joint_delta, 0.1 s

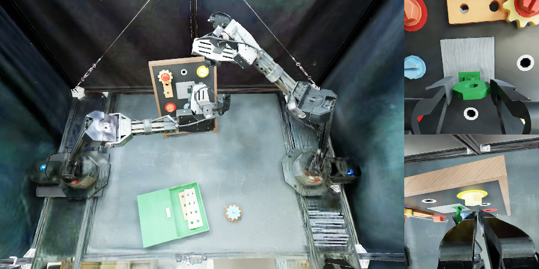R joints -33 21 -47 -10 93 61, 301 -50 335, 35 23 -91, -5 -97 -26, 0. L joints 8 36 -31 62 96 -1, 256 17 234, 85 25 -46, 48 1 88, 40. Camera -286 -20 962, 44 -1 -90, -1 -100 0

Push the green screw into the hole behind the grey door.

R537557438513537584500 L498505512525496493460
